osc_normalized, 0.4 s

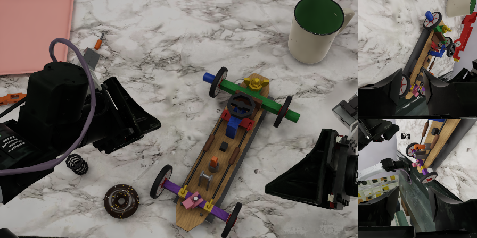R 134 -127 155, 28 85 -44, 10 -48 -87, 61. L 241 98 135, 58 -49 -65, 14 -72 68, 41. Camera 1 -1 697, 41 6 -91, 4 -100 -5

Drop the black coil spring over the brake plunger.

[-0.001, 0.001, -0.002, -0.007, 0.008, 0.000, -0.41, -0.083, 0.459, -0.073, 0.437, 0.506, 0.588, -0.02]
